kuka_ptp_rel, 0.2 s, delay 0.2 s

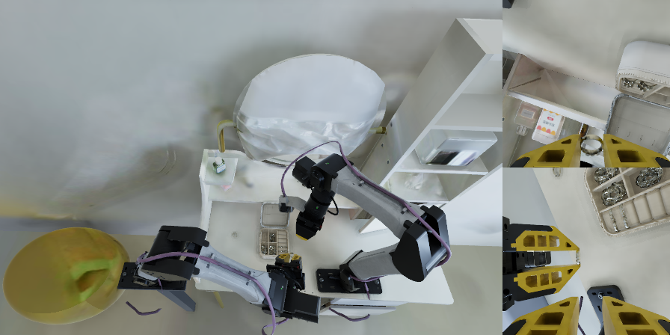R joints 38 79 65 -87 -27 -29, 96 -144 152, -42 25 -87, 79 -38 -48, 16. L joints -103 115 78 -37 -56 86, 43 -118 93, 78 -33 -53, 17 93 -33, 15. Camera -191 19 896, 57 -1 -82, 2 -100 3

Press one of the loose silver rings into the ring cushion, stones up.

R: PTP_REL {A1 0.83, A2 -0.44, A3 -1.37, A4 1.57, A5 -0.33, A6 0.74}
R: GRIP(15.2)
L: PTP_REL {A1 0.04, A2 -0.28, A3 -0.34, A4 0.31, A5 0.14, A6 1.24}
L: GRIP(11.8)
